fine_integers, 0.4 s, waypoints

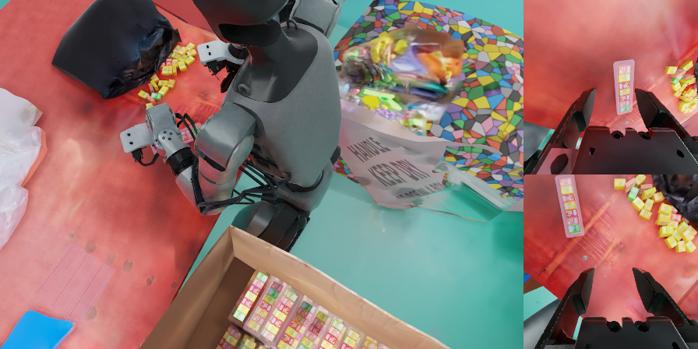R 222 -122 79, 31 34 -89, 73 -68 -1, 55. L 236 93 62, 24 -8 -97, 75 -61 23, 56. Camera -244 418 1047, 23 -35 -91, -84 -54 0
22207,-12241,7863,-26397,-11501,-6333,5472,23617,9286,6224,26605,12835,2665,5570

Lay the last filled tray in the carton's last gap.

22208,-12229,7866,-26410,-11503,-6327,5616,24998,6956,5460,26498,13393,2001,5631
